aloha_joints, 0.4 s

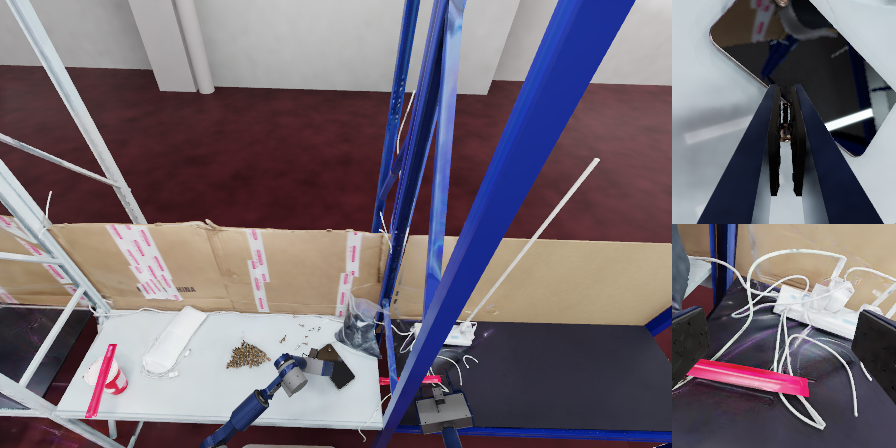R joints -138 69 119 -144 33 34 -15, 388 -400 127, 93 -1 -37, 10 -96 27, 86. L joints -103 -116 140 -87 9 88 -39, 444 -26 50, 31 -33 -89, -25 -93 26, 4. Camera -43 -56 1281, 70 -1 -71, 1 -100 2
[-1.796, -2.032, 2.450, -1.521, 0.156, 1.544, -0.689, 0.05, -2.407, 1.213, 2.085, -2.521, 0.576, 0.586, -0.255, 1.00]

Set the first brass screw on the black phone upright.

[-1.679, -1.909, 2.535, -1.653, 0.204, 1.284, -0.597, 0.00, -2.407, 1.213, 2.085, -2.521, 0.576, 0.586, -0.255, 1.00]
